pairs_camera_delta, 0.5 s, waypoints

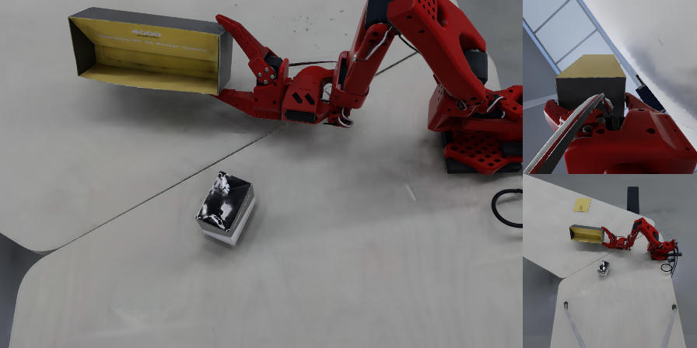R -59 -118 559, -98 -13 15, -4 86 52, 73. Camera 527, -5 -38 -92

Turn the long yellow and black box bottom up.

position x=-1 y=-1 z=-1 rotation rx=+55.1 ry=+8.1 rz=-7.3 grip=-11
